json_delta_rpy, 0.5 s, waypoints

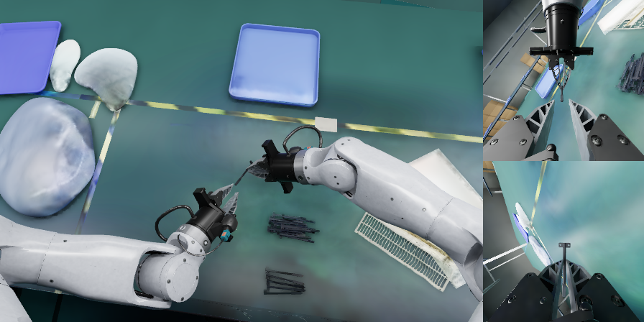R 449 23 125, 13 77 -63, -50 -50 -71, 3. L 376 60 150, 86 -35 -36, -50 -49 -72, 24. Camera 111 2 853, 44 6 -90, 13 -99 0

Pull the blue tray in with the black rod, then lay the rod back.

{"right": {"position": {"x": 0.3, "y": -0.3, "z": 0.1}, "grip": 0.00}, "left": {"position": {"x": 30.1, "y": -12.2, "z": -11.6}, "rotation": {"roll": -0.4, "pitch": -0.3, "yaw": 0.0}, "grip": 0.00}}
